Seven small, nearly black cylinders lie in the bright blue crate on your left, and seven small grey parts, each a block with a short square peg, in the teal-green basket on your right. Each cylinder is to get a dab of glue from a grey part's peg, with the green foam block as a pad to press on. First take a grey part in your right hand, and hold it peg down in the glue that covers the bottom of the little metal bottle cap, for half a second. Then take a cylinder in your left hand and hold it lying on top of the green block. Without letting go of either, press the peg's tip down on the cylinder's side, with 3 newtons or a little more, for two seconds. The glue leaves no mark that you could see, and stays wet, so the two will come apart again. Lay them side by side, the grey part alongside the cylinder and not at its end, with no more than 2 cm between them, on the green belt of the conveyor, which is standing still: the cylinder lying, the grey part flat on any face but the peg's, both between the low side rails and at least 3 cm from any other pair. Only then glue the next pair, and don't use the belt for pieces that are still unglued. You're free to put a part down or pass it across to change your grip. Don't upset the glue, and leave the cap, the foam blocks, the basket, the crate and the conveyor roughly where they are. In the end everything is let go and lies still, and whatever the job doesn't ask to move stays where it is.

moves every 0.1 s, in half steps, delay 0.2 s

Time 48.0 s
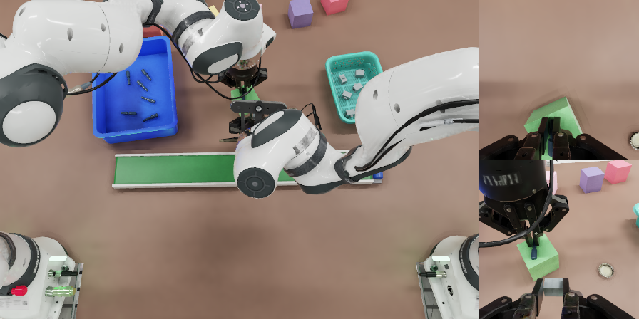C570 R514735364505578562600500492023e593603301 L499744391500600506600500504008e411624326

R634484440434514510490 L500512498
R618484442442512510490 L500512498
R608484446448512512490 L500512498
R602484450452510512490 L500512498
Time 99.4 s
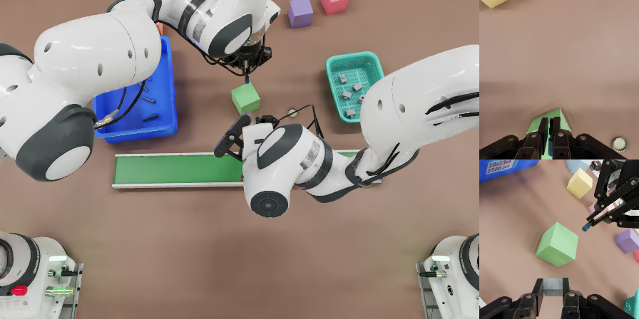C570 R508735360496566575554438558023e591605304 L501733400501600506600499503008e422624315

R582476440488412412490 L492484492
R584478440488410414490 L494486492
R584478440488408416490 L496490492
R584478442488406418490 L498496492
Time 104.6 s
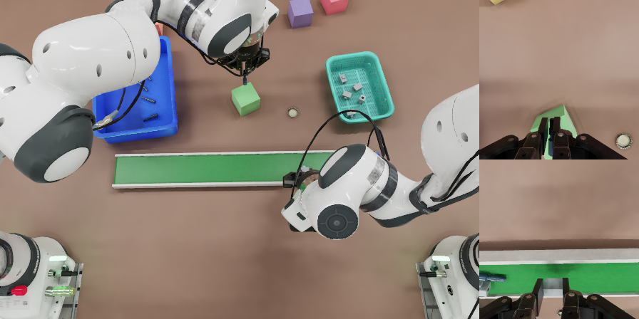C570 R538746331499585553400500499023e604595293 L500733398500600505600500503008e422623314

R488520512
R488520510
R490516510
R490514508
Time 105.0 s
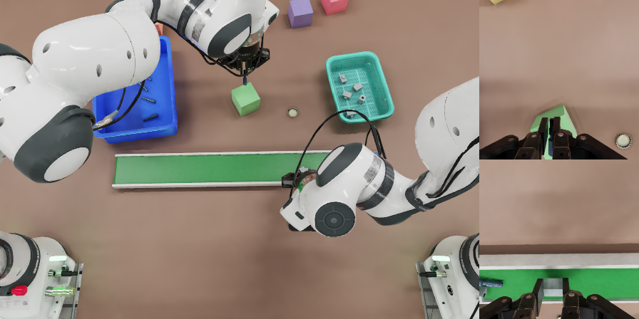C570 R538749332500586551400501498023e603596296 L500733398500600505600500503008e422623314

R490510508504502504517
R490508510504502504517
R490506510504502504517
R492506508504502504510
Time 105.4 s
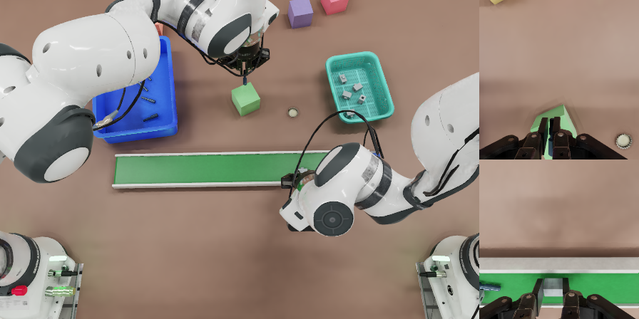C570 R537750332500586551400501498029e602597297 L500733398500600505600500503008e422623314

R494506506
R496506504
R496502502
hold
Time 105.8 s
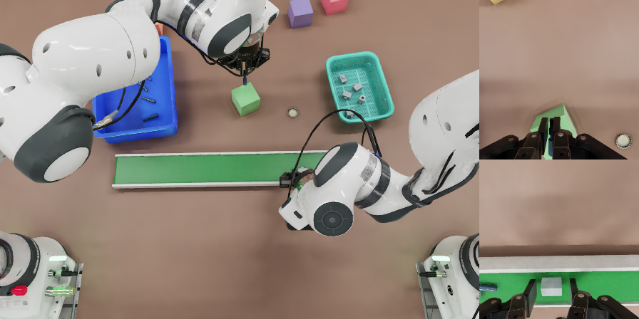C570 R537751333499585552400500499039e602597298 L500733398500600505600500503008e422623314

hold
hold
hold
R502496500
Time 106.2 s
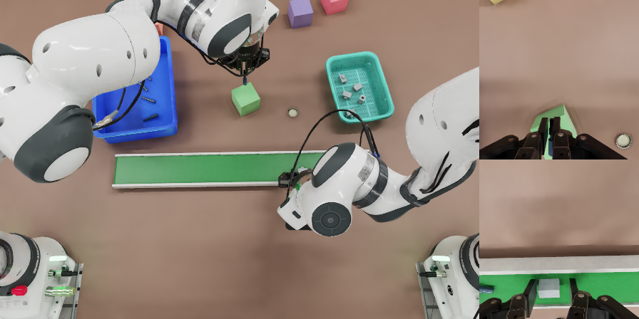C570 R536751333499585552400499499039e601597299 L500733398500600505600500503008e422623314

R502494500
R502486500
R502476500
R504454502
R508434506502502500500
R528418528500512500500
R552412548500518500500
R590428584496532500500
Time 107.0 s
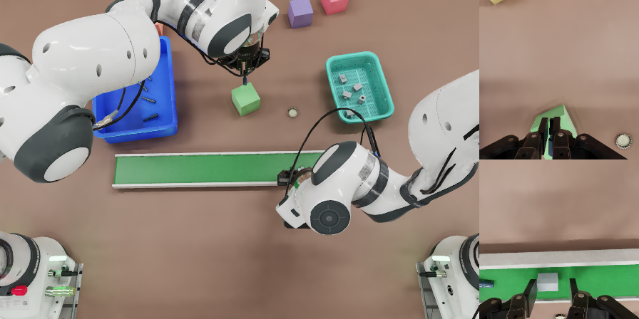C570 R535747335500585553400499502039e604596296 L500733398500600505600500503008e422623314

R618448612490542500500
R634470628478550504487
R636484632466552508487
R626490628458548514487
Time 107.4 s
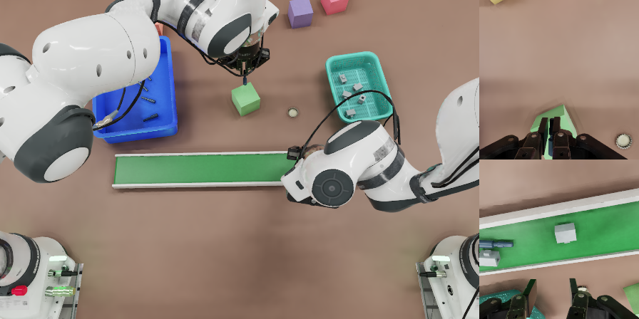C570 R548739350511586550403499523039e610592293 L500733398500600505600500503008e422623314

R614490626454544520500
R600488622458534524500
R590490620460524528500
R578506612462514528500 L510502486500510500492
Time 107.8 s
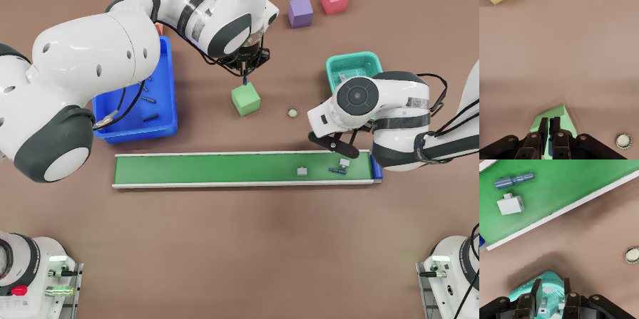C570 R566739367516595528411502546026e616592296 L500733398500600505600500503008e422623314

R570522608464506528500 L520504470500522500492
R552546588470502522500 L544512432500552500492
R534564570476498518500 L564516402500578500492
R512570542484498514500 L580522372500602502492
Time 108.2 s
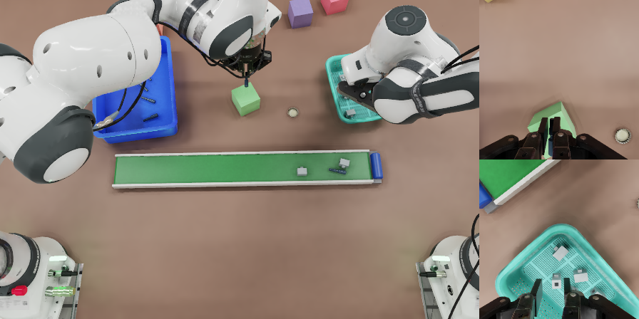C570 R581738384507599509416501554026e621594303 L502733396500600504600500497008e422623313

R498566522490498510500 L587526358504614502492
R490550510494498508500 L591528352506622502492
R492532508498498508500 L591530352508626502492
R494516510500496506500 L589532360508624502492
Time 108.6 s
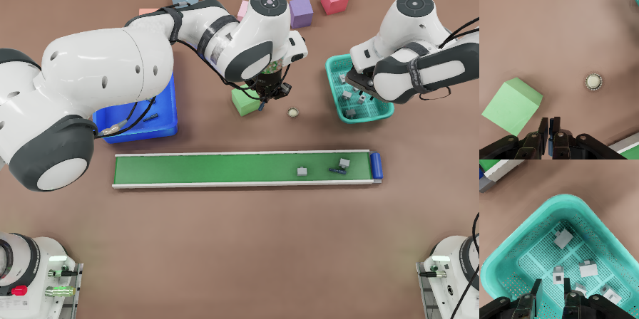C570 R585749389502600499416502554026e623599315 L517736373503600498582497442008e424624310

R498506514502496506500 L588536370510620502492
R498500514502496504500 L580540394510604502492
R498498516504496504500 L574544414510590502492
R500498514502496504500 L556544448508564502492
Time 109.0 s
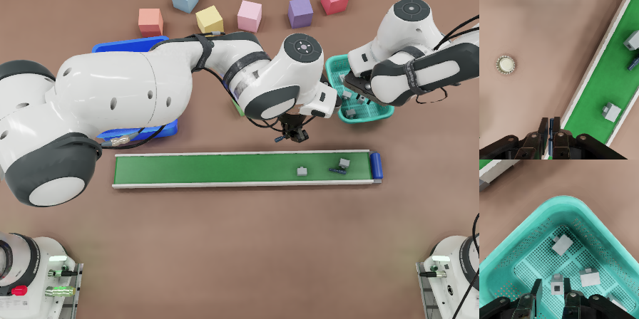C570 R584751388501600499416502554026e623601317 L530739348502600496533496406008e428625306

R500498514502496504500 L538544474508544504492
R500500512 L522536498508526504492
R500500508 L512526508508516504492
R498502504 L508518512508508502492
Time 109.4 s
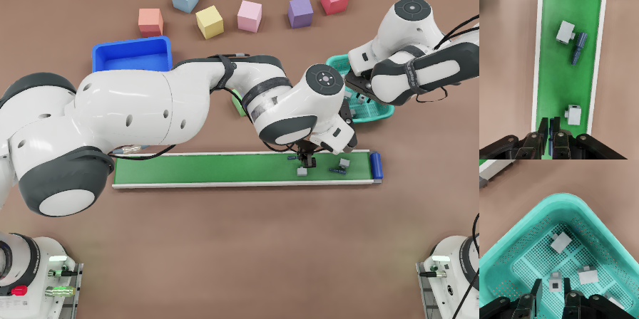C570 R584750390501600500415501553026e623601317 L537743340501600496507496400008e431629305

L504512510508506502492
L504512508508506502492
L502512508508506504492
L504512506506504502492
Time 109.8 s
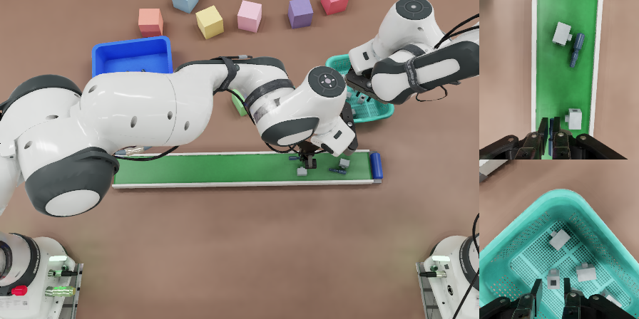C570 R584751390500600500415500553026e623601318 L537744340501600497505497400008e432631305

L504510502
L504508500
hold
hold
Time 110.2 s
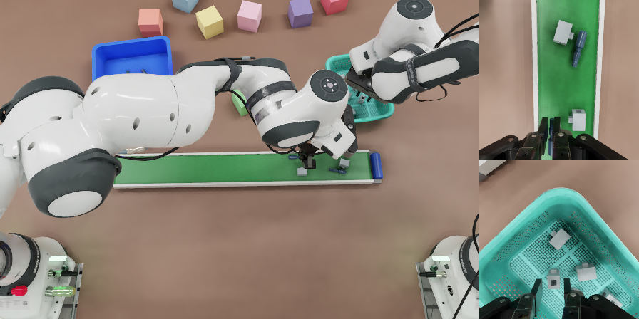C570 R584751390500600500415500553026e623601318 L538745341500600499502499400008e433631305

hold
L498496502
L498498502
hold
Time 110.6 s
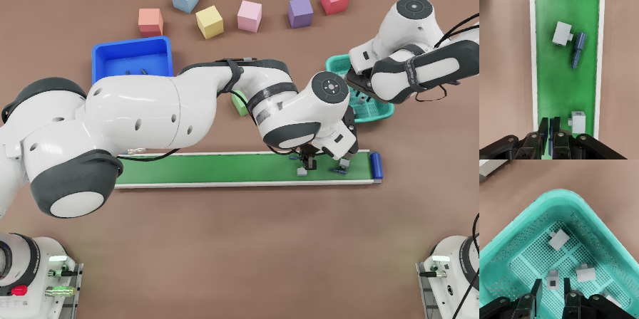C570 R584751390500600500415500553026e623601318 L538746341500600500502500400008e433632305

hold
hold
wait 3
L504498498
L508498496
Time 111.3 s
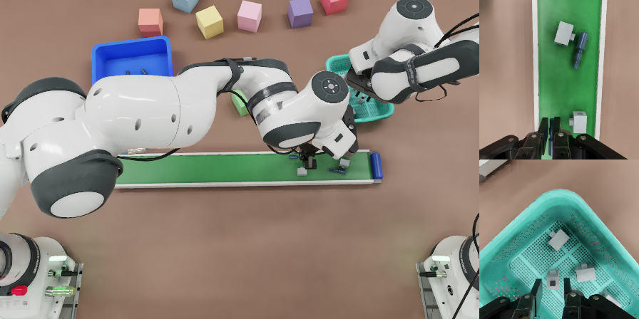C570 R584751390500600500415500553026e623601318 L538746341500600500503500400008e433632305

L520498494
L528498492
L532506492
L530514494
L524526498
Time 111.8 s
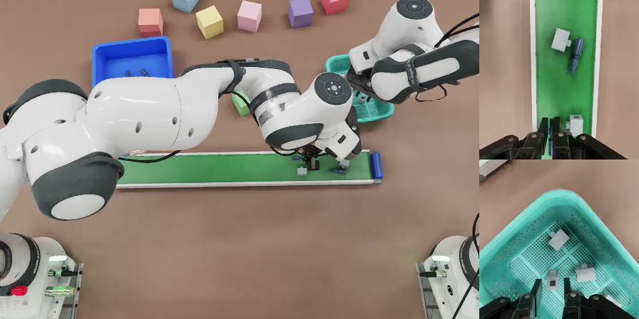C570 R584751390500600500415500553026e623601318 L540744340501600500503500400008e434633304

L516532502
L510534504
L506530506
L504524506
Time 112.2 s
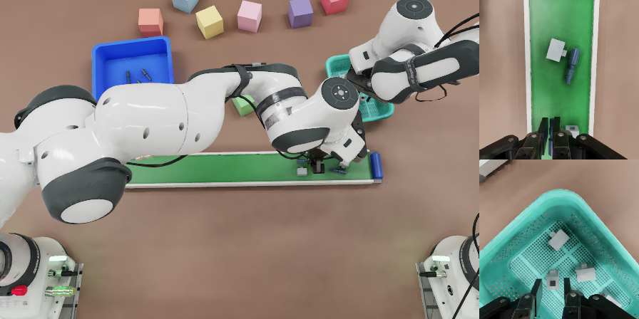C570 R584751390500600500415500553026e623601318 L543747339500600500503500400008e436636304

L504518504
L506512504
L506510504
L508508504500498500514
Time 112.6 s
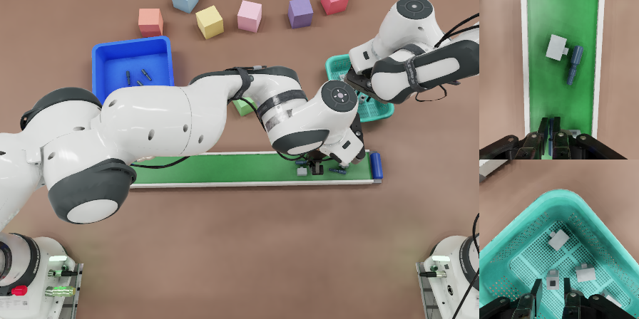C570 R584751390500600500415500553026e623601318 L543750339500600500503500400008e437638304

L508508504500498500506
L508508504500498500506
L506508502
L504506502
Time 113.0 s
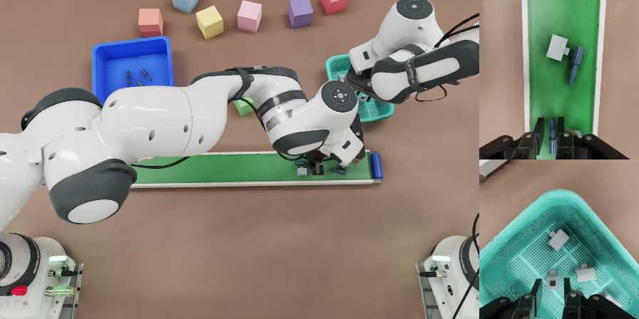C570 R584751390500600500415500553026e623601318 L543750339500600500504500400014e437639304

L502504502
hold
hold
hold
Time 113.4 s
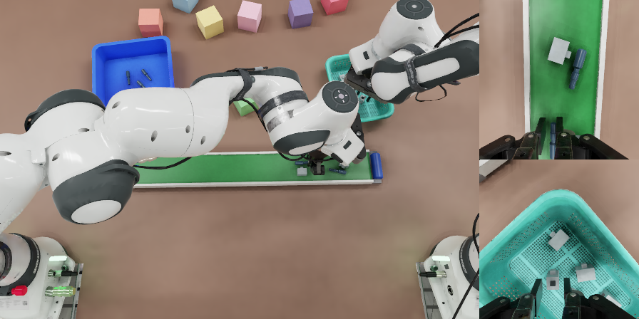C570 R584751390500600500415500553026e623601318 L544751340500600500504500400013e438640304

hold
hold
hold
L498498498
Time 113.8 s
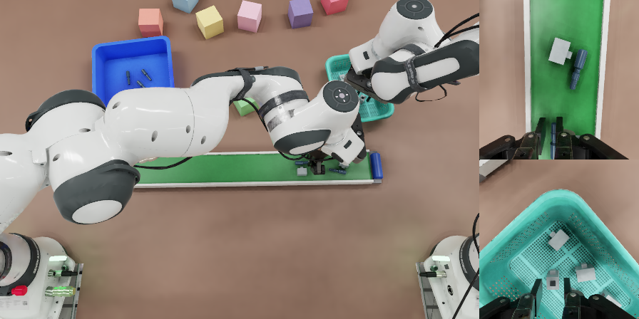C570 R584751390500600499415500553026e623601318 L544751340500600500504500400013e438640304

L498490498
L496484498
L494466496
L492450496
L476426504500504500500
L460408514500508500500
L416412538500518500500
L374426558498528500500
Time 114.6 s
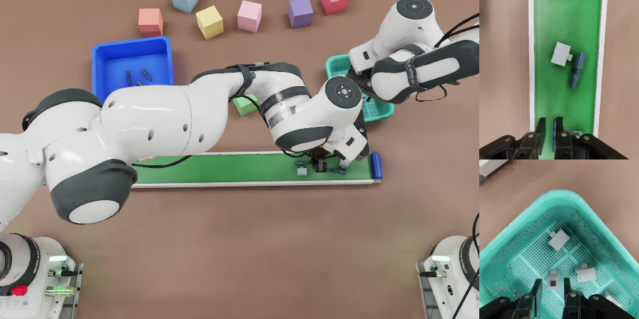C570 R584751390500600499415500553026e623601318 L544744341500600501504501400013e435636305

L334452577496534502500
L314472585496538500500
L308486581496540498500
L310490573496542496500
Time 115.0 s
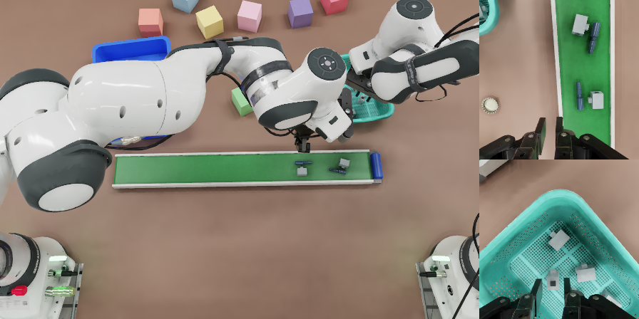C570 R584751390500600499415500553026e623601318 L531736352498600502493501400013e428627307

L314490567496544496500
L318488565498544494500
L322488565498544494500
L324486565498542494500
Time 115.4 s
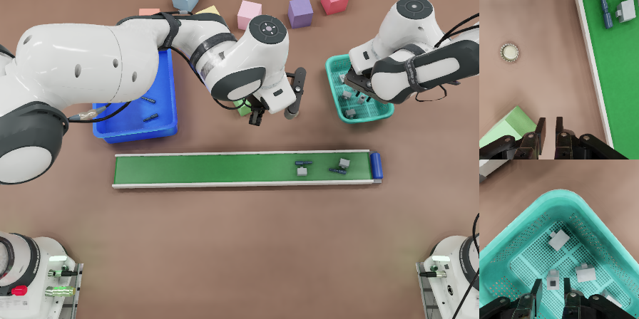C570 R584751390500600499415500553026e623601318 L504737368497600501474500403013e415616312

L326486567498542494500
L330486567498542492500
L332488567498540492500
L336488567498540492500
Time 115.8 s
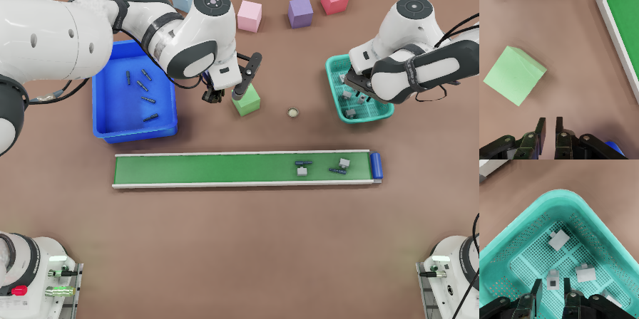C570 R584751390500600499415500553026e623601318 L478736383496600500455499411013e403609315

L338490567498540492500
L342490567498540492500e418476508
L350504565498538490500e426486516
L358518561500536490500
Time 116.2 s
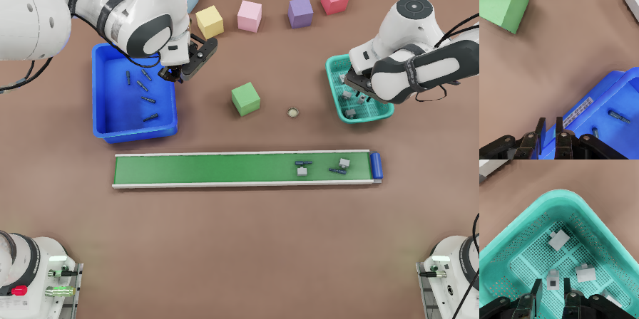C570 R584751390500600499415500553026e623601318 L453736398496600500438497422013e393606318

L390544546502530492500
L422568530502524494500
L464580510502518494500
L490584500502514496500
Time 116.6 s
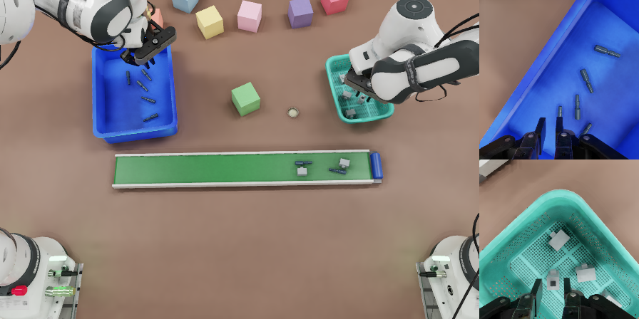C570 R584751390500600499415500553026e623601318 L428740410498600499426498433013e384607323

L500570496502510496500
L500552494502506496500
L500532498502506496500
L498516500504504496500
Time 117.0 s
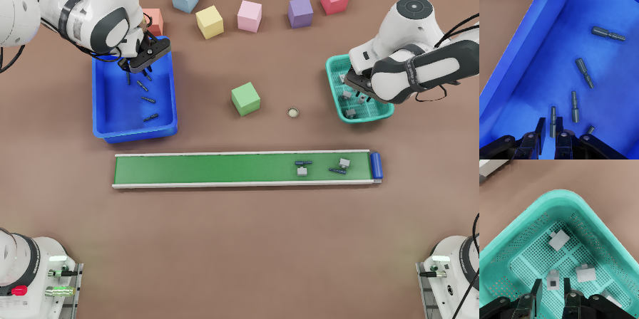C570 R584751390500600499415500553026e623601318 L427751410498600498424498435013e384611328

L496506502504504496500
L496504502504504496500
L496504502504504498500
L496504500504504498500
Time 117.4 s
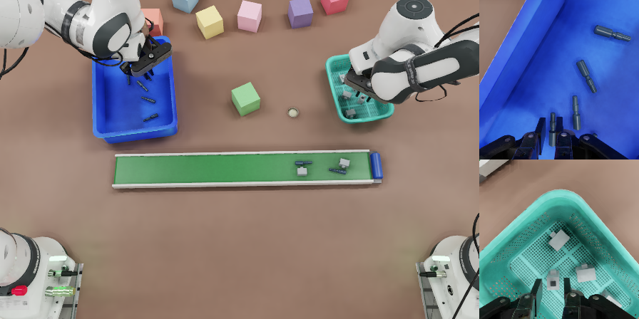C570 R584751390500600499415500553026e623601318 L427753410499600498424498435013e384613329

L496504500504504496500
L496502500504504496500
L496504498
L496504494
L496500494
